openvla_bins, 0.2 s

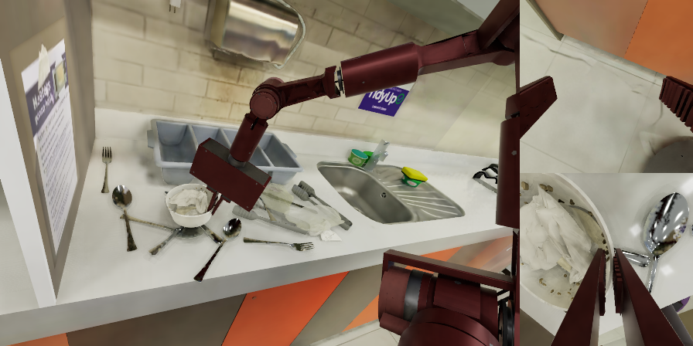R -114 86 608, -41 70 59, 84 54 -5, 5. L -747 688 296, -61 39 69, 67 -21 71, 92. Base. Head -49 40. Camera 491, 30 -80 -51

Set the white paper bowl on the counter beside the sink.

144 115 127 130 126 131 0 128 128 128 128 128 128 255 128 128 128 128 128
